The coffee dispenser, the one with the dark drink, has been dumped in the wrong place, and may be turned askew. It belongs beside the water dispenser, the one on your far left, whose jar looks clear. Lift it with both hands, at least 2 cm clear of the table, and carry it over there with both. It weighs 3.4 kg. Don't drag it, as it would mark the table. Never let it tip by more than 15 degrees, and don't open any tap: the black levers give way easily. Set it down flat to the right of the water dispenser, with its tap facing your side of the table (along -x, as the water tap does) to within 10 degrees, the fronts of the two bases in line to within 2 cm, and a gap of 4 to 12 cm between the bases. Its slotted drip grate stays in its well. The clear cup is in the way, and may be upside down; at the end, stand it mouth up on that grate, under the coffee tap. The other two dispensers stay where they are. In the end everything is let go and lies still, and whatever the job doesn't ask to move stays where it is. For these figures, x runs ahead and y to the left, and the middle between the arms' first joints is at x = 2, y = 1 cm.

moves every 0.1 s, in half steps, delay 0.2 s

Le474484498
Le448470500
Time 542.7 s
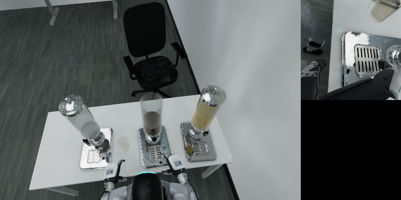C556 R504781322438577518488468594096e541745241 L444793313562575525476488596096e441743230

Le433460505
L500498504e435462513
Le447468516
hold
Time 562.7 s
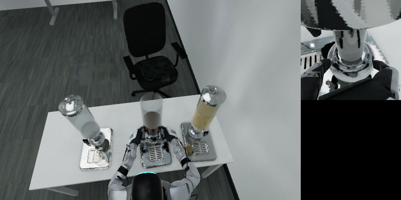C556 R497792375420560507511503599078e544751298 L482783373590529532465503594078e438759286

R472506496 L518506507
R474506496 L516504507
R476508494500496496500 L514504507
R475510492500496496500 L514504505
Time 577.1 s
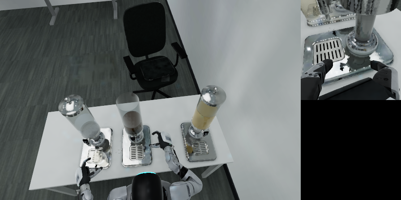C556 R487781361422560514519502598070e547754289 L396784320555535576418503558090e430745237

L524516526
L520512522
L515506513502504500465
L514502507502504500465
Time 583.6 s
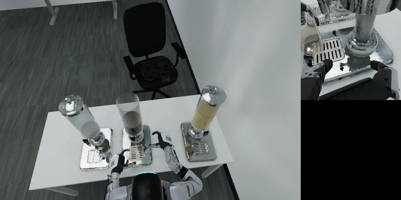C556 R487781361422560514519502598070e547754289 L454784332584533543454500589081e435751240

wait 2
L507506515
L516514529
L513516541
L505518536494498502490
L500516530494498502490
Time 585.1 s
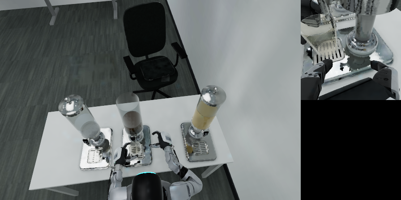C556 R487781361422560514519502598070e547754289 L457787344584533543454501589081e436757250

L500504502
L498504502
L498504502500500500521
L498504502500500500521
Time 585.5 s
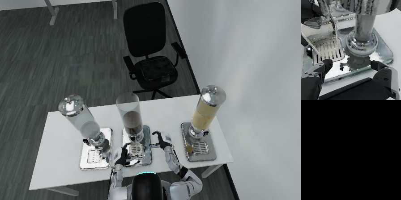C556 R487781361422560514519502598070e547754289 L457788344584533543454501589081e436758251

L498504500500500500513
L498504500
hold
hold
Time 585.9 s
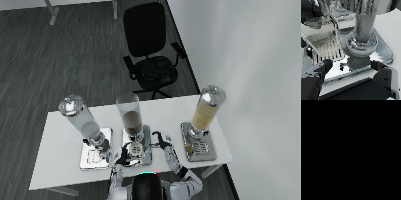C556 R487781361422560514519502598070e547754289 L457788344584533543454500589089e436758251

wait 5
L483498491
L463496481
L442492472
L428490465
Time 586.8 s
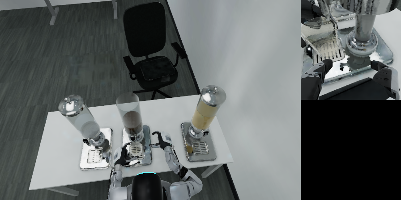C556 R487781361422560514519502598070e547754289 L455789343584533543455500589089e435757250

L442490472
L450482472
L454480471
L454480469
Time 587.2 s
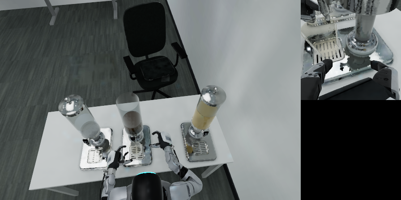C556 R487781361422560514519502598070e547754289 L446788338584533542455501589090e431753246

L464482477
L469484482
L471488482
L473490484
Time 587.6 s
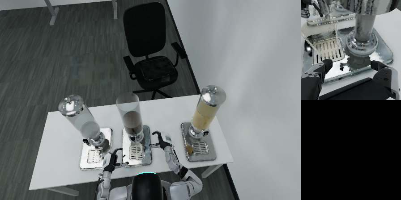C556 R487781361422560514519502598070e547754289 L441785333585533542455501589090e429749242

L475490486
L475490486
L477494488
L479494490
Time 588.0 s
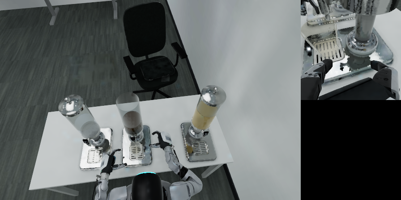C556 R487781361422560514519502598070e547754289 L438783330585532542455500590090e428747241

L477494488
L479494488
L481496493
L484498497
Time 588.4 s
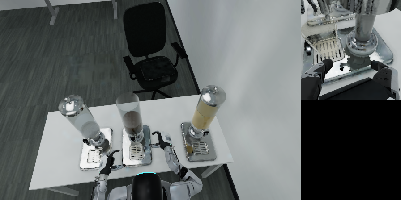C556 R487781361422560514519502598070e547754289 L437783329585532542455500590090e428746240

L486498497
L486500497
L486500497
L488500499
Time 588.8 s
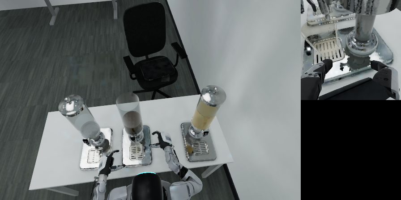C556 R487781361422560514519502598070e547754289 L436782328585532542455500589090e428746239

L494500500
hold
hold
hold
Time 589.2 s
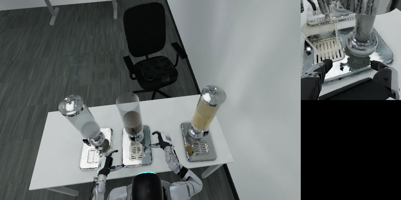C556 R487781361422560514519502598070e547754289 L435782328584533543454500589090e428745239

hold
hold
hold
hold
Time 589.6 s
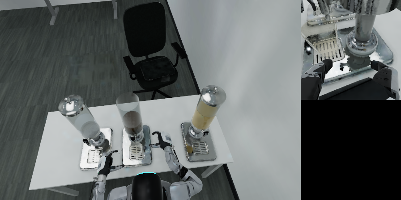C556 R487781361422560514519502598070e547754289 L435782328584533543454500589090e428745239

hold
hold
hold
hold
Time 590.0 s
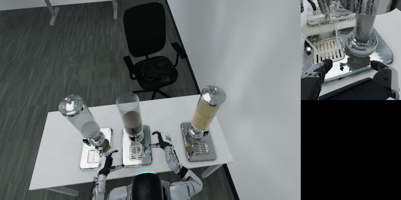C556 R487781361422560514519502598070e547754289 L435782328584533543454500589090e428745239

hold
hold
hold
hold
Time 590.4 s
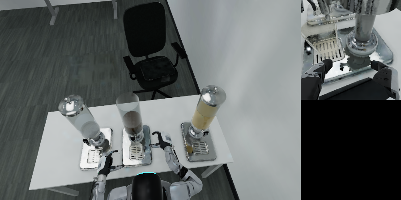C556 R487781361422560514519502598070e547754289 L435782328584533543454500589090e428745239

done
